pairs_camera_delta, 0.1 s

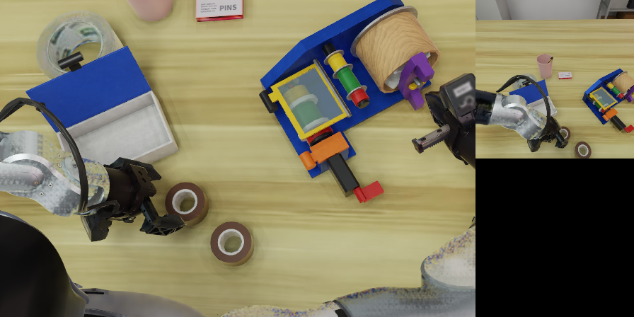R 234 -72 832, -31 -55 78, -88 47 -2, 0. L -89 52 864, 53 15 84, 47 77 -43, 69. Camera 877, -14 -30 -94

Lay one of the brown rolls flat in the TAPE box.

R: position x=+0 y=+0 z=-1 rotation rx=+0.1 ry=+0.1 rz=+0.0 | L: position x=+2 y=+1 z=+4 rotation rx=+0.1 ry=-0.1 rz=-0.1 grip=+1
